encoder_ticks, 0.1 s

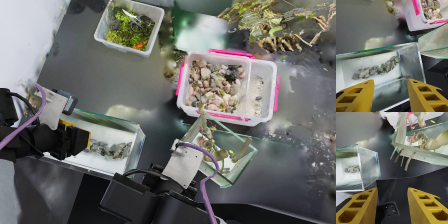R joints 66 91 97 -83 21 88, 180 29 252, 41 4 -91, -37 -91 -20, 41. L joints 20 82 80 -77 32 37, 282 237 230, 33 -45 -83, -40 -86 31, 43. Camera 148 -6 863, 27 6 -96, 1 -100 -6
2803,3079,3146,1100,2291,3051,41,2276,2979,2955,1169,2415,2465,43

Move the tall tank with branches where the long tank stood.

2722,2834,2982,1185,2211,3012,44,2128,3021,2986,1222,2524,2276,44
